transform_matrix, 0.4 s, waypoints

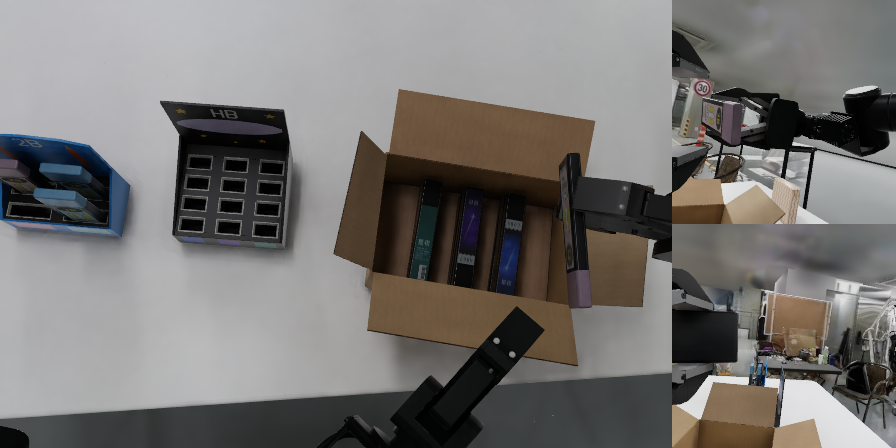R 475 -181 269, 25 97 -5, 11 -8 -99, 46. L 367 -122 265, 72 -69 10, -2 -17 -99, 59. Camera 326 28 803, 24 -1 -97, 0 -100 0
right matrix: 0.962 0.106 0.250 0.475 -0.243 -0.080 0.967 -0.181 0.122 -0.991 -0.052 0.269; gripper: 0.046
left matrix: -0.693 -0.020 0.720 0.367 -0.708 -0.167 -0.686 -0.122 0.134 -0.986 0.102 0.265; gripper: 0.059

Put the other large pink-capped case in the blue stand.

right matrix: 0.955 0.069 0.290 0.474 -0.288 -0.037 0.957 -0.187 0.077 -0.997 -0.015 0.273; gripper: 0.032
left matrix: -0.728 0.018 0.685 0.363 -0.681 -0.130 -0.720 -0.140 0.076 -0.991 0.107 0.266; gripper: 0.060
